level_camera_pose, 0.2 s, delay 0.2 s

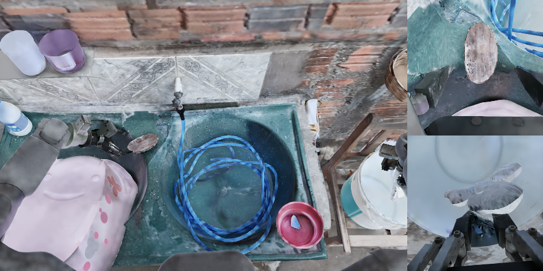R 743 1142 368, 39 92 -10, 49 -11 87, 30. L -310 1073 516, 60 75 26, 44 -4 -90, 88. Camera 1124, -1 89 45, 100 2 0
R686786342539592490549489587030 L422768379560575526544496410088

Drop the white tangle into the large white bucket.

R689802340539591489549490587070
